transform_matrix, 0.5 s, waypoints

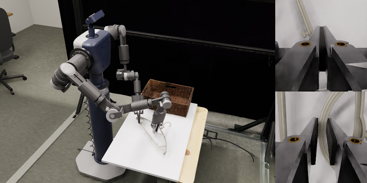R 528 -177 43, -16 4 -99, 67 74 -8, 11. L 391 -131 56, 24 -52 -82, -91 -42 0, 0. Camera 867 -1477 1297, -28 78 -56, 94 34 0
right matrix: -0.725 0.671 -0.156 0.528 0.674 0.738 0.039 -0.177 0.141 -0.077 -0.987 0.043; gripper: 0.011
left matrix: 0.339 -0.909 0.244 0.391 -0.743 -0.417 -0.524 -0.131 0.578 -0.004 -0.816 0.056; gripper: 0.000

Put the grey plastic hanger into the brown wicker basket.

right matrix: -0.233 0.966 -0.116 0.529 0.961 0.246 0.122 -0.177 0.147 -0.083 -0.986 0.101; gripper: 0.000
left matrix: 0.275 -0.941 0.198 0.393 -0.768 -0.339 -0.543 -0.133 0.578 -0.002 -0.816 0.122
